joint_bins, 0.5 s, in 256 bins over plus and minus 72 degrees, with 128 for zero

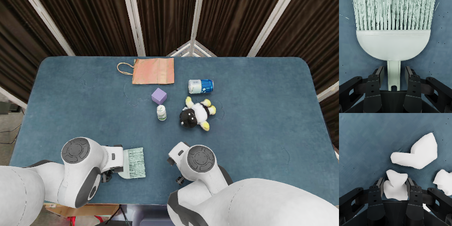R joints 20 6 6 -165 -3 171 -63, 307 -93 25, 0 0 -100, 73 -68 0, 40. L joints 4 4 -7 -170 8 173 24, 317 225 24, 0 1 -100, -99 -17 0, 38. Camera 225 -20 849, 38 2 -93, 4 -100 0

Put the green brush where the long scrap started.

130 128 126 128 124 128 132 211 128 128 128 128 127 127 128 1
